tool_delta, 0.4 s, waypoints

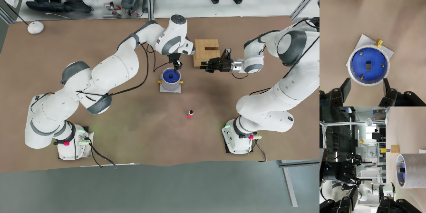R 272 941 639, -100 0 1, 0 100 0, 40. L 90 934 630, 1 100 -1, 46 -2 -89, 60. Camera 1160, 1 93 36, 100 -1 0

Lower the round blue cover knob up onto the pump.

R500501500500500501501 L496497496502500498499
